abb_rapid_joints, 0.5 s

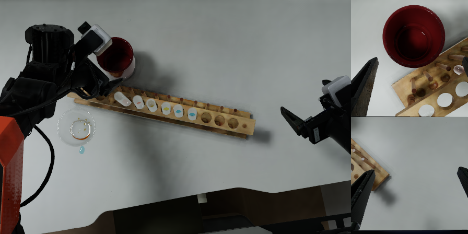R joints 6 84 -23 -25 14 -13, 313 -251 169, 70 33 -63, 42 -91 -1, 94. L joints -15 122 -80 10 -21 30, 445 144 114, 39 -48 -78, -78 -63 0, 94. Camera 178 23 935, 17 -2 -99, -12 -99 0
T_ROB_R: MoveAbsJ [6.2,83.5,-23.2,-24.6,14.2,-12.9], vmax, fine, tool0;
T_ROB_R: g_MoveTo 94.3;
T_ROB_L: MoveAbsJ [-15.0,122.2,-79.9,10.1,-20.5,29.8], vmax, fine, tool0;
T_ROB_L: g_MoveTo 94.3;

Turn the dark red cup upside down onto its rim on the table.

T_ROB_R: g_MoveTo 94.8;
T_ROB_L: MoveAbsJ [-14.2,122.4,-80.1,10.3,-20.5,29.8], vmax, fine, tool0;
T_ROB_L: g_MoveTo 94.5;
